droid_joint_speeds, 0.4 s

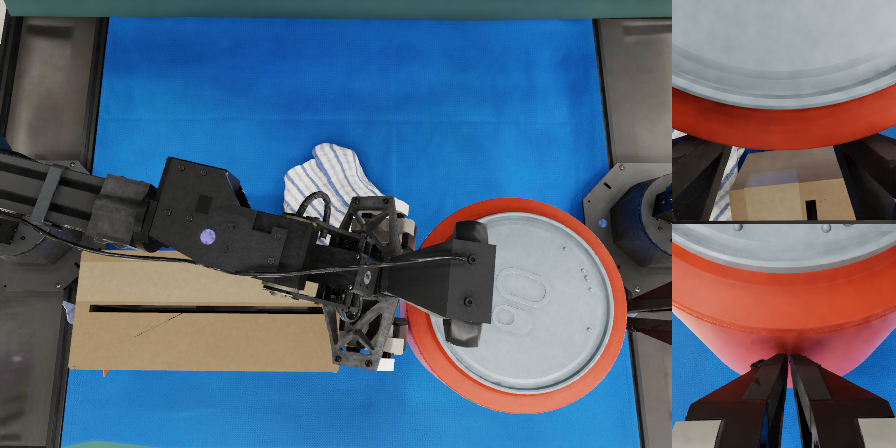R joints 72 -38 37 -44 81 79, -143 -270 285, 5 71 -71, 100 -8 -1, 0. L joints -15 16 -20 4 67 -8, -120 -54 267, -4 -46 -88, -99 12 -1, 51. Camera -164 10 793, 21 1 -98, 1 -100 -1

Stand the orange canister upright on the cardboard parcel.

[-0.65, 0.29, -0.54, 0.24, -0.31, -0.70, 1.00, -0.16, -0.36, 0.20, 0.13, 0.24, -0.21, 0.00]
